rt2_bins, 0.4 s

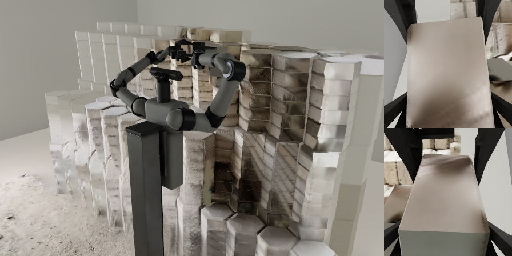R 441 142 1470, 76 65 -2, 1 1 100, 74. L 466 203 1470, 45 -89 3, 9 1 -100, 76. Base. Camera -1047 -1089 1740, 71 61 -34, 65 -76 0

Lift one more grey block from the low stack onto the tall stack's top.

0 128 128 128 128 128 128 163 128 128 128 128 128 128 165 143 132 128
